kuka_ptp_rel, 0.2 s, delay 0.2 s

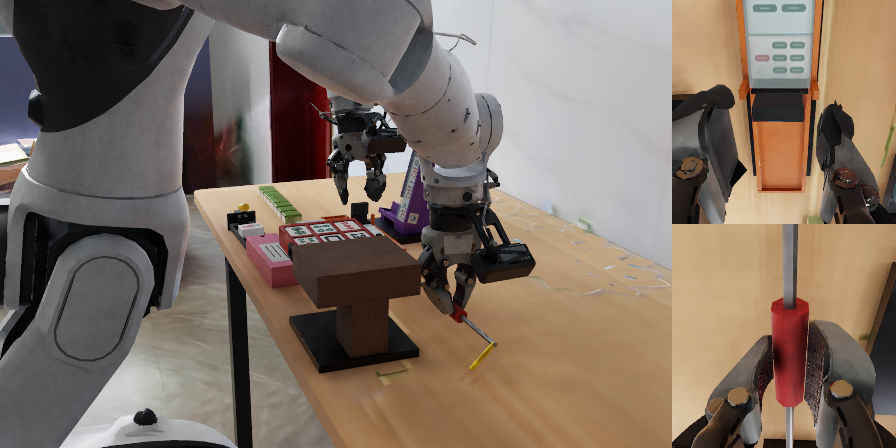R joints -17 -31 -6 -99 138 38 -61, 363 -294 48, 2 -6 -100, -100 1 -2, 18. L joints -34 -94 67 -96 -12 -15 -7, 364 41 112, 0 -25 -97, -100 1 0, 44. Camera -75 -1043 442, 33 89 -31, 94 -34 0

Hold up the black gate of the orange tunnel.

R: PTP_REL {A1 0.01, A2 -0.63, A3 0.02, A4 0.05, A5 0.42, A6 -0.38, A7 -0.59}
R: GRIP(4.7)
L: PTP_REL {A1 0.89, A2 -0.21, A3 0.20, A4 0.62, A5 0.18, A6 0.25, A7 0.16}
L: GRIP(43.5)
